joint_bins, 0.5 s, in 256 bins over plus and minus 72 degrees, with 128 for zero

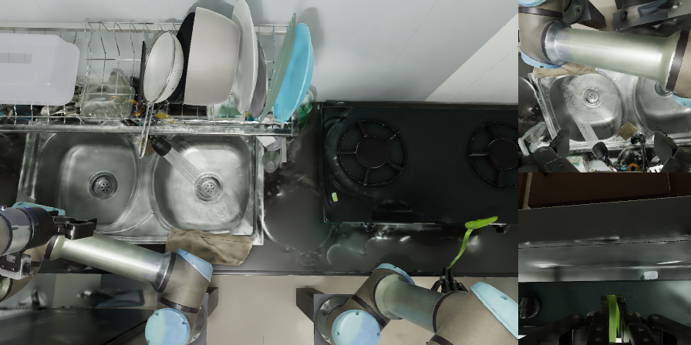R joints -44 -84 146 -92 -40 -155, 154 -577 73, 94 -12 -32, 13 99 1, 10. L joints -18 -160 75 -12 -75 -95, 265 411 458, 22 -17 -96, 21 97 -13, 87. Camera 179 29 1295, 23 -1 -97, 1 -100 2

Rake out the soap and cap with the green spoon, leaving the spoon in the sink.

146 140 125 129 138 121 0 128 128 128 128 128 128 255
